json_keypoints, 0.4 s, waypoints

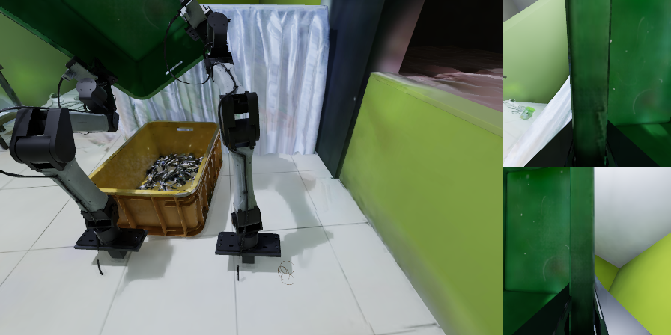R 424 -17 743, 51 57 64, 16 -80 58, 16. L 377 329 576, 68 39 62, 3 -86 50, 16. Camera -450 -256 732, 81 3 -58, 4 -100 0
{"right": {"points": [361.9, -85.3, 665.9, 420.7, -2.7, 732.7, 426.4, -31.9, 753.8]}, "left": {"points": [295.0, 282.5, 501.5, 377.3, 313.4, 585.2, 376.1, 344.6, 567.0]}}

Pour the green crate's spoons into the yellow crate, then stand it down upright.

{"right": {"points": [344.3, -89.9, 679.3, 398.9, -15.0, 756.1, 401.4, -31.2, 767.5]}, "left": {"points": [292.7, 281.7, 517.6, 365.3, 313.5, 608.3, 366.5, 331.1, 598.9]}}
